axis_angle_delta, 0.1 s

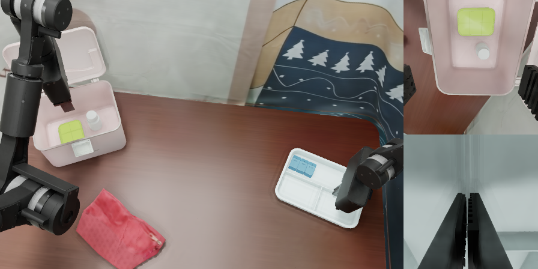R 468 -353 22, 4 13 -99, -95 32 0, 2. L 558 330 237, 0 0 -100, 90 43 0, 80. Camera 70 -43 1045, 46 5 -89, 11 -99 0

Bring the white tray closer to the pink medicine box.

right position: 0.0 0.0 1.0; rotation: -0.47 0.21 -0.86 0.1; gripper: 0.0
left position: 0.0 0.0 0.0; gripper: 8.0
